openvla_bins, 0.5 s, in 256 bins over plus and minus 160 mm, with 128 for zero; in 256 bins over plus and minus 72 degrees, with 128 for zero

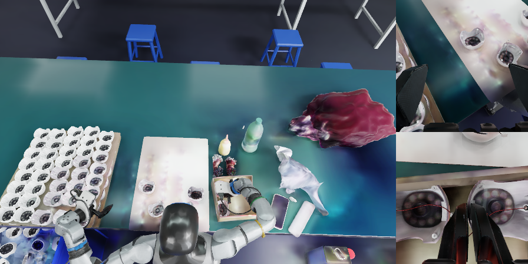R 116 313 1169, -51 48 71, -4 -84 54, 4. L -382 276 954, 42 -24 87, 85 43 -30, 82. Camera 1180, 2 -57 -82

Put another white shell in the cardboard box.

128 128 128 128 128 128 59 128 128 128 128 128 128 255
